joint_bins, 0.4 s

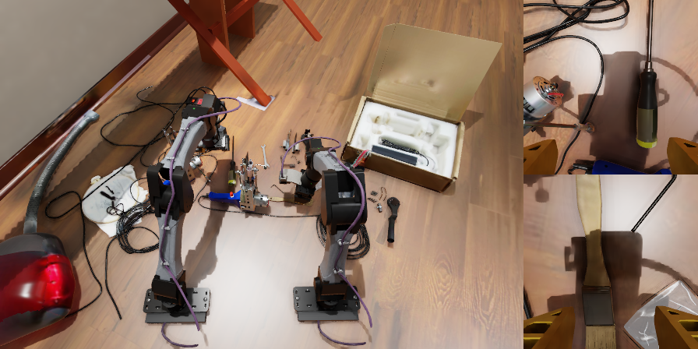R joints 2 112 76 -50 -17 -78, 365 -172 45, 4 29 -96, 98 -18 -1, 47. L joints -12 131 129 -73 -4 -14, 494 137 154, 28 2 -96, 4 -100 -1, 65. Camera -180 -48 981, 56 1 -83, -1 -100 -2

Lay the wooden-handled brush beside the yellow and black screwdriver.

127 128 124 132 128 124 132 128 128 128 128 128 128 179
